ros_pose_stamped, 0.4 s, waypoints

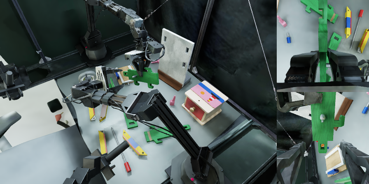R -48 20 194, 95 14 -27, -18 -46 -87, 61. L 32 -34 220, -17 -47 -87, -95 -16 27, 12. Camera -311 -529 794, 35 55 -76, 84 -55 -1
right_pose: {position: {x: -0.0482, y: 0.0203, z: 0.1940}, orientation: {x: -0.703, y: 0.377, z: -0.485, w: 0.358}}
right_gripper: {position: 0.0609}
left_pose: {position: {x: 0.0324, y: -0.0340, z: 0.2197}, orientation: {x: 0.756, y: -0.601, z: 0.082, w: 0.246}}
left_gripper: {position: 0.0117}

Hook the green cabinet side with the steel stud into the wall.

right_pose: {position: {x: -0.0727, y: 0.0421, z: 0.2733}, orientation: {x: -0.769, y: 0.406, z: -0.278, w: 0.409}}
right_gripper: {position: 0.0618}
left_pose: {position: {x: 0.0323, y: -0.0339, z: 0.2202}, orientation: {x: 0.756, y: -0.601, z: 0.082, w: 0.246}}
left_gripper: {position: 0.0000}
